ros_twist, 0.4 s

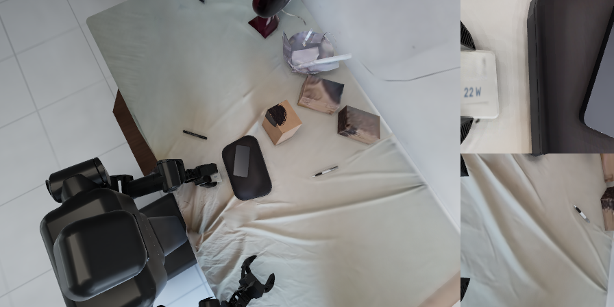R 370 -327 143, 79 21 -57, 26 -97 0, 94. L 354 136 16, 48 -13 -87, -26 -97 0, 68. Camera 343 -63 1263, 12 20 -97, 87 -49 0

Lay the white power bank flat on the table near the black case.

right_twist: {linear: {x: 0.011, y: 0.036, z: -0.002}, angular: {x: -0.01, y: 0.03, z: 0.05}}
right_gripper: {position: 0.094}
left_twist: {linear: {x: -0.002, y: 0.000, z: 0.001}, angular: {x: 0.00, y: 0.00, z: 0.02}}
left_gripper: {position: 0.086}
